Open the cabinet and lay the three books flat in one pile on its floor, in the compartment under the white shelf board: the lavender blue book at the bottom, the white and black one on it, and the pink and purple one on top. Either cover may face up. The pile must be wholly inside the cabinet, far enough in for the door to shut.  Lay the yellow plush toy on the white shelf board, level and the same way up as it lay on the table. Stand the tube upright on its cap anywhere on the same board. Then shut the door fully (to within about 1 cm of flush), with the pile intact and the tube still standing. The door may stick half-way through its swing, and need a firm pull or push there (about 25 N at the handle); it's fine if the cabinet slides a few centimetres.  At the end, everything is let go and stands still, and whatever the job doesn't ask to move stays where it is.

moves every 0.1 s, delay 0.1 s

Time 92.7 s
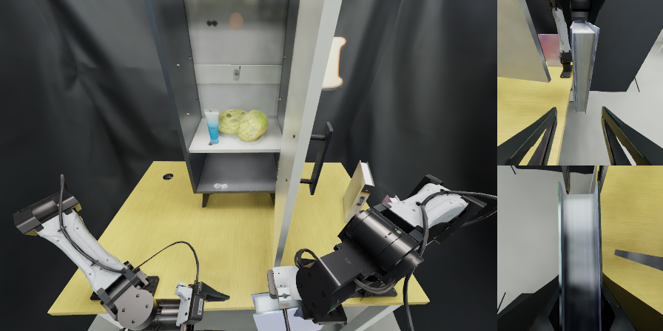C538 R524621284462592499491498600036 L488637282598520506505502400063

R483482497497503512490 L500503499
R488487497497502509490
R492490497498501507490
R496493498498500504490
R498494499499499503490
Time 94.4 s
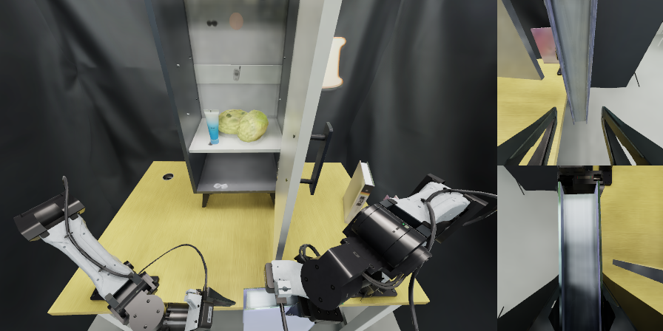C538 R519616283451587498493499600036 L492641281597524504503504400063

L520487500498499498500
L520488502498498498500
L518490503498498498500
L516490504
L512489503
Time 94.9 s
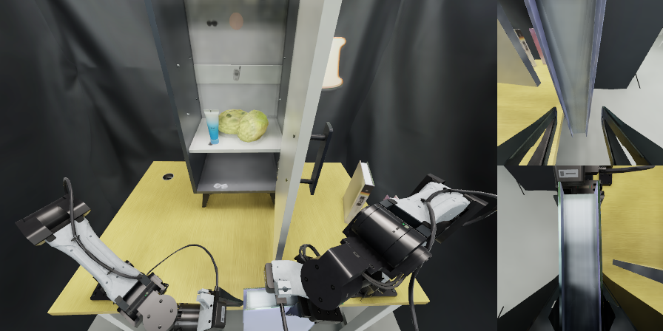C538 R519616283451587498493499600036 L498640280597525504504503400063

L512488503498498497500
L513487503498498497500
L515487504499497497500
L514487505499497497500
L510488504499498498500
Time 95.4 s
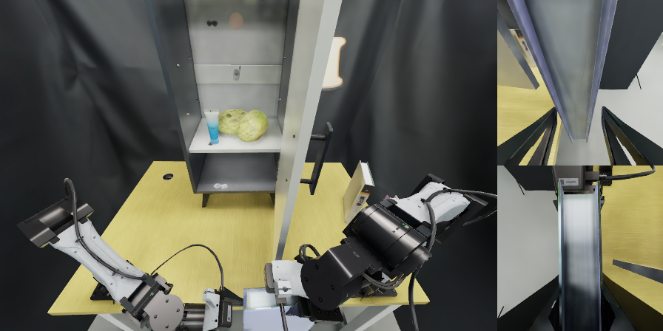C538 R519616283451587498493499600036 L500640280597525505504503400063

L508489504498498498500
L507490504499499498500
L506491504
L506491504
L505492503
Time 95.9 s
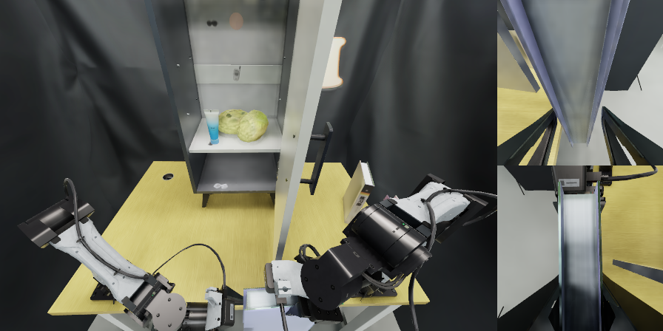C538 R519616283451587498493499600036 L502638281597524506505503400063

L503496501
L500500501
hold
hold
hold
L499501501500499500460
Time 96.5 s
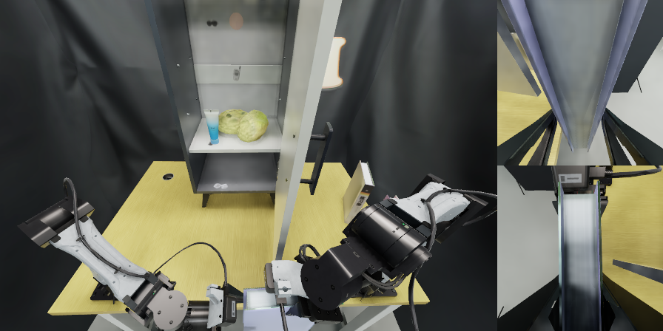C538 R519616283451587498493499600036 L503636281597522506506502400063

L499501501500499500460
L500501500500500500460
L500501501500499500465
L500501501500499500465
L499501501500499500465
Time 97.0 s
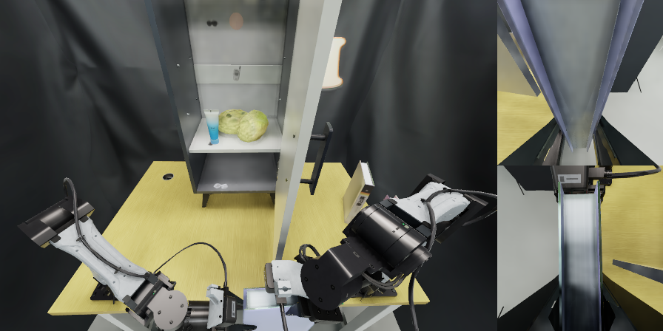C538 R519616283451587498493499600036 L503637281597522506505502400036

R500500499499500500531
R500500499499500500531
R501501499500500500528
R511514504503500493500 L503482499496499493490
R515523507505500489500 L511454495491499483490
R514523507505500489500 L516440492489499478490
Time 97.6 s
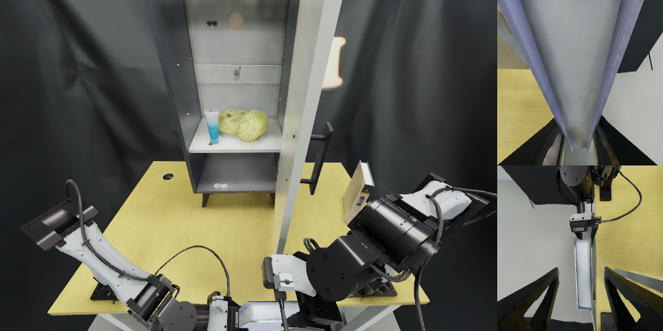C538 R516610281443582493493503600066 L498652283591541509504513401036

R513521506505500490500 L517439492488499477490
R516512506504501491500 L516442493489499478490
R518503506503501492500 L514448495490499480490
R525490506503501493500 L509460497492498484490
R531478505502500493500 L503475500495497489490
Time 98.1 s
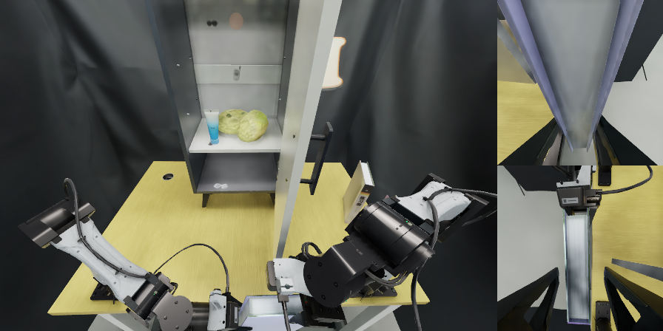C538 R521615284452588498493499600066 L501643282595532507505507400036

R535470498497496494500 L493487502497497494490
R538471495492492493500 L484494503498497497490
R532483494493492493500 L484498501
R536485501489492494500 L478503501
R539484509487492496500 L473511502501498502490
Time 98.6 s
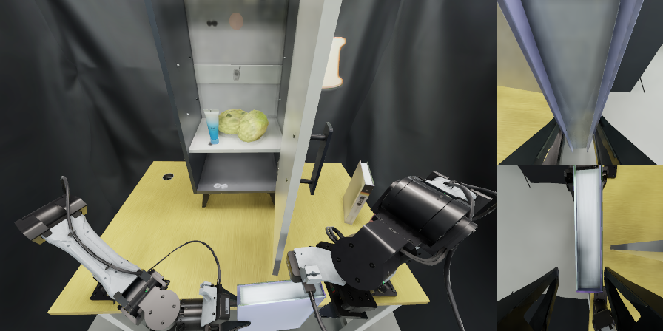C538 R531606283458590492488504599066 L499634282597523509509502400036

R532486508488493497500 L476517503502499504490
R530493515490497497500 L475513505499496501490
R526503519492499496500 L475508508495493498490
R521511526495503495500 L470508510491489496490
R518511528496504496500 L470508511489487494490
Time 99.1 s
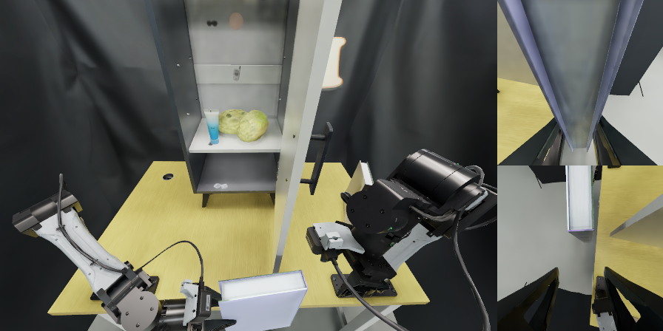C538 R542602291459589481489516598066 L490631282597520512512498401036

R513510527498506497500 L471514514488486494490
R509512527499507497500 L472520516488485495490
R506512528500509498500 L473524518488485495490
R505511530500510499500 L475524519488485495490
R504507532501512501500 L478523522488485495490
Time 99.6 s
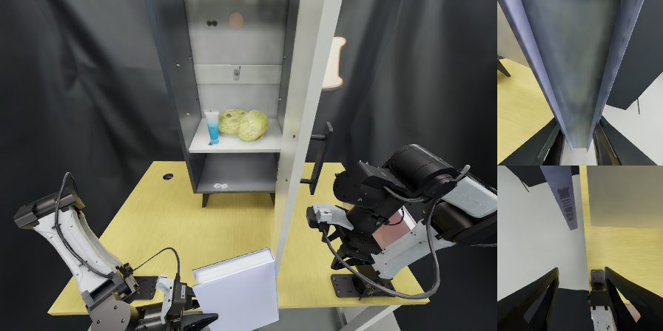C538 R546607306461591487506516599066 L480631285596513523525480405036

R502503533502514503500 L479523525488485495490
R500499536503517504500 L481523527489485496490
R498495540505520504500 L482525527490485497490
R498492544507522504500 L485526527492486498490
R498489545508523504500 L486528527494487499490
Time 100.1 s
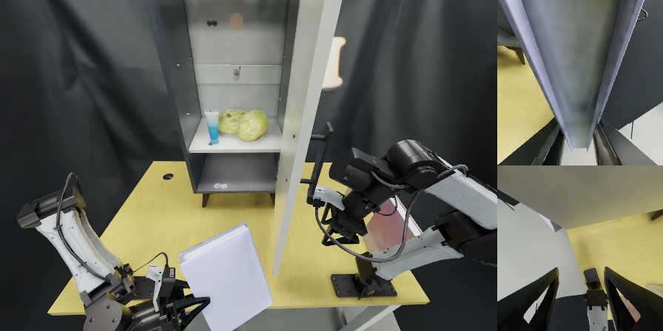C538 R548609321459591500531513594066 L475631292592508538537456418036

R497486547509523505500 L488529528495487499490
R495484549509523505500 L490529529496487500490
R495486550508522505500 L492528532496486500490
R496488551507521504500 L493529533497486501490
R496491537506514504500 L493531524501490504490
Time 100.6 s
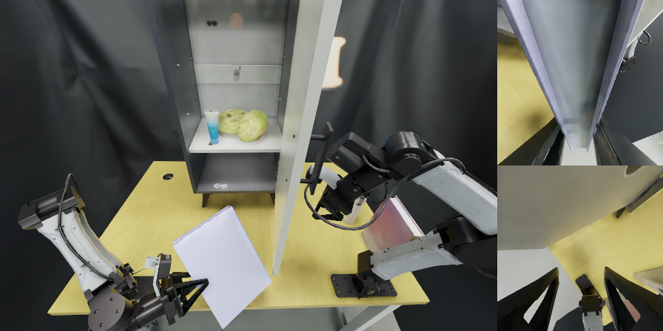C538 R550606339461590521557506582066 L473631301586504551542437435036

R498492536505513503500 L494533522501491505490
R501493539505514503500 L495534521501492506490
R501494534504513502500 L497535518504494508490
R504495536505513502500 L496535520503493508490
R507495538505514502500 L497535521503493508490
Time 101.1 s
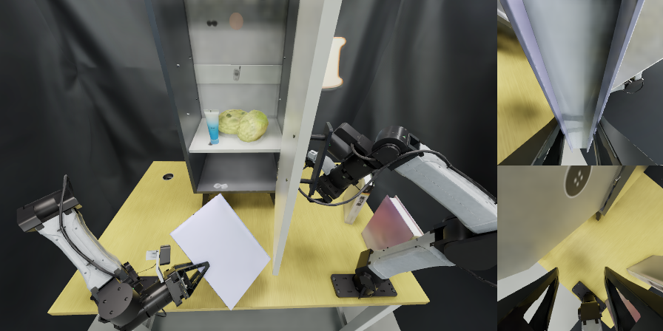C538 R552607352467589531573503569066 L472630309578502563542424450036

R507495533504512502500 L497535517504495510490
R510496535504512501500 L497534519503494509490
R513497536504513501500 L498534520502494508490
R512495531504511502500 L499534516504496510490
R514496531504512501500 L499534518503495509490
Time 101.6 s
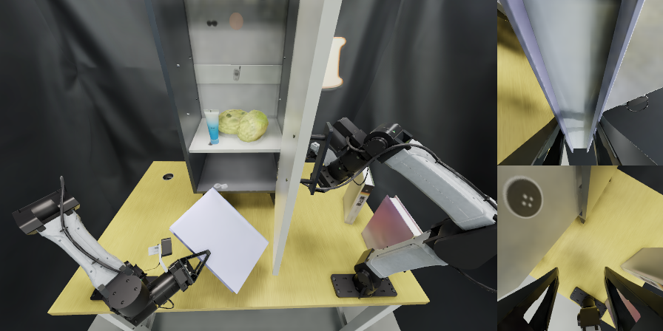C538 R558608364474589538585502553066 L471629316570501572539416463036

R518497533504513501500 L500533518502495508490
R516497529503511501500 L500533515503497509490
R520497529503512501500 L502532516502497508490
R524496528503512500500 L503530516500497507490
R521496524504511501500 L504531513502499509490
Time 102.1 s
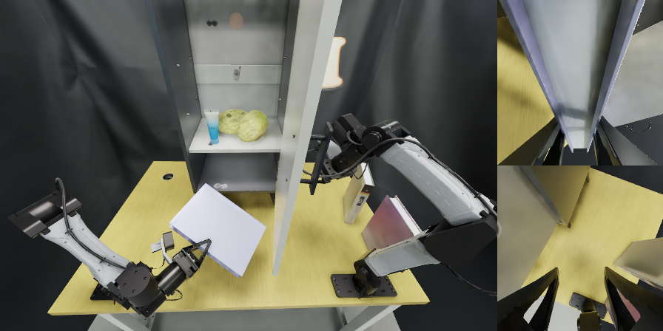C538 R566609373482589542593501537066 L471629324561500579533409474036

R523496524504511501500 L505529514501499508490
R527496525504512500500 L509527514500499507490
R524496522503511500500 L509527511500500508490
R526498521503511500500 L511524512499500506490
R530497521504512500500 L513523513499501505490
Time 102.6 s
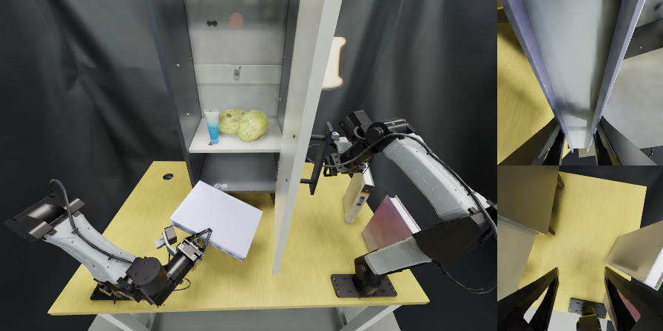C538 R577610381490589545598500520066 L471629331552500585525404485036

R527496519504510500500 L513525511500502507490
R529497519503511500500 L514525512499502506490
R532499519503512500500 L516523513498503504490
R528499517503511500500 L516523510499504506490
R531498517504511500500 L516523512499504505490
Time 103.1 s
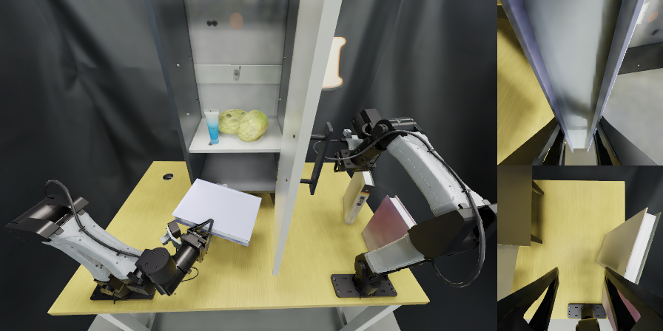C538 R591610386499588547600500502066 L472627339545499589512401493036

R533500516503512500500 L517524513498504504490
R531501515503511500500 L518525511499504505490
R531503514502510500500 L517524512498504505490
R529503512502509500500 L517524511499505506490
R530504511502509500500 L516524511499505507490
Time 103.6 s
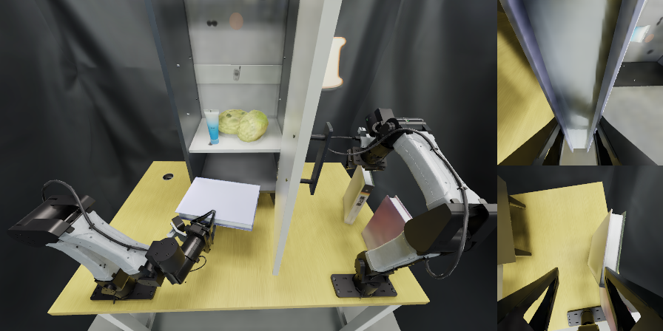C538 R603610389507587548599500485066 L473625346538498592499400498036

R522504510501507500500 L516526508499506509490
R517504509501505500500 L516527505500507511490
R514504508501504500500 L516528504500507512490
R515503507501504500500 L516529503501507514490
R513504506501503500500 L516529503501507515490
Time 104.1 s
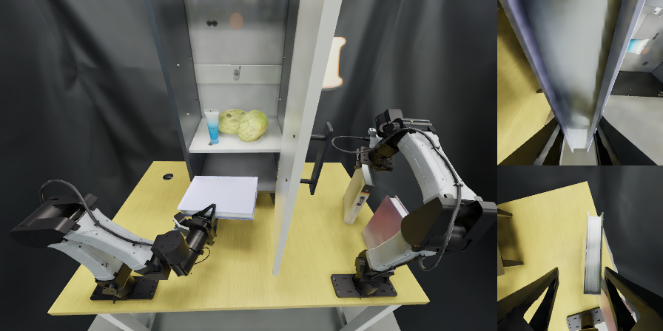C538 R612612390513587547597500475066 L473624351533497594491400500036

R511504506501503500500 L516528502501508515490
R510504506500503501500 L515527502501508514490
R509502506 L515527501501508514490
R509502506501502501500 L515528500501508515490
R507501506501502500500 L516528500501508515490
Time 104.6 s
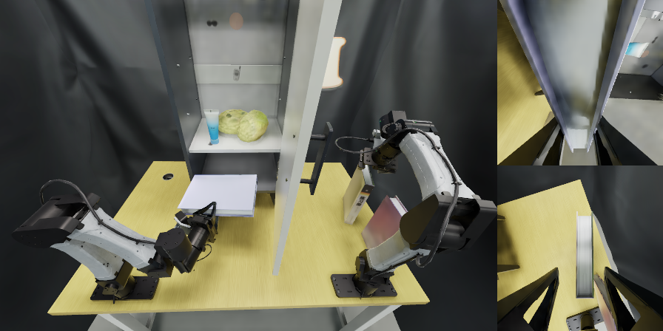C538 R616613390515588545595499470066 L473624353531497595490401500036

R505500506 L516528499501508515490
R503500506 L516528498500508515490
R503500506 L515528498500509516490
R503500506 L515528497501509516490
R503500506 L514529497501509517490
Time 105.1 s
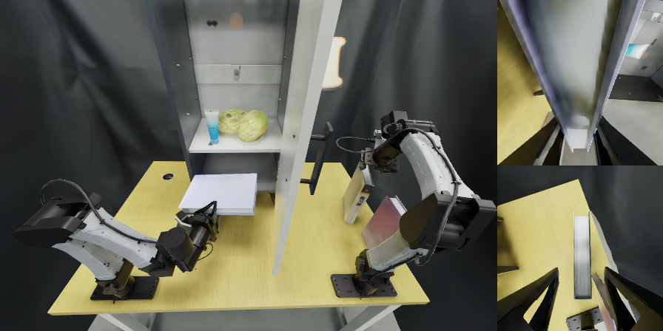C538 R617613390515588545595499469066 L474624353531496595488401500036

R502500505 L513528497501508516490
R501500504 L509523497501507514490
R500499502 L505517498501505511490
L500510499500502507490
L497504501500499503490
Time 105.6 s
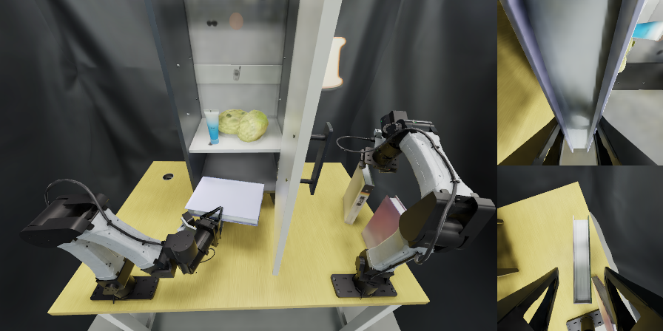C538 R617613391516588546595499469066 L478631352539501592502400500036

L496500501
L495497502500497498490
L496497502500498497490
L496497501500498497490
L496496501500498497490
L497495501500498497490
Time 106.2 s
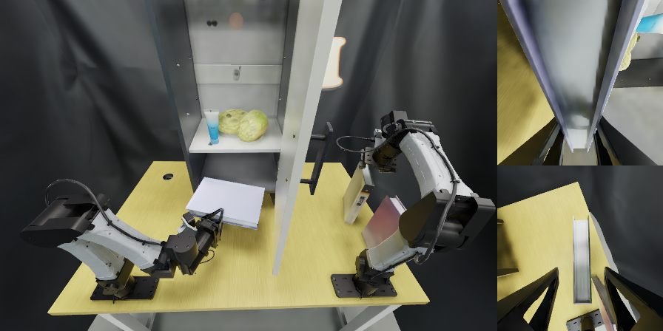C538 R617613391516588546595499469066 L478633352540502592505400500036

L499495500500499497490
L500496500
L500497500
L501498499
hold
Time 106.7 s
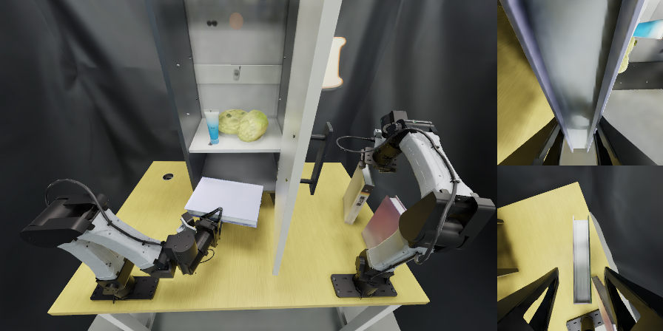C538 R617613391516588546595499469066 L477632353538501592503400500036

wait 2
L503499505
L505499510500500499490
L508501524500497499490
L512502535500496499490
L514502528
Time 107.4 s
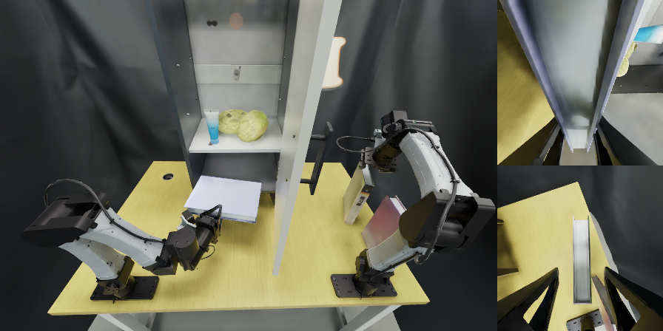C538 R617613391516588546595499469066 L476632357534501594503400500036

L515501529500498499490
L516501531500497498490
L518500533501497498490
L516501539501496497490
L515501540501497497490
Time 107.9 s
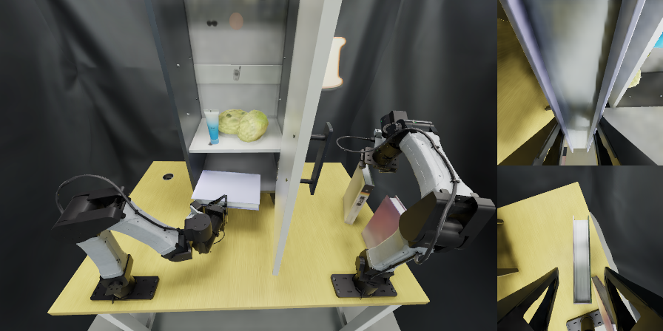C538 R617613391516588546595499469066 L479635371526502596505400501036

L514498536501498496490
L510498536502498495490
L506498536502498494490
L504502529502498494490
L502503521502498494490
